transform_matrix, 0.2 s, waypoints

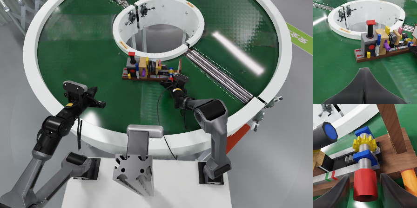R 474 -101 47, 87 21 -45, -2 -89 -45, 38. L 254 223 279, 89 -26 -39, -28 -96 0, 0. Camera -145 -39 921, 47 1 -88, 4 -100 1
right matrix: 0.492 -0.018 0.871 0.474 -0.402 -0.892 0.209 -0.101 0.773 -0.452 -0.445 0.047; gripper: 0.038
left matrix: 0.374 -0.276 0.885 0.254 -0.104 -0.961 -0.256 0.223 0.922 0.004 -0.388 0.279; gripper: 0.000

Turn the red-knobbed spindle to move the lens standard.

right matrix: 0.492 -0.017 0.871 0.448 -0.402 -0.891 0.209 -0.107 0.772 -0.453 -0.445 0.058; gripper: 0.039
left matrix: 0.375 -0.276 0.885 0.254 -0.104 -0.961 -0.255 0.223 0.921 0.004 -0.390 0.279
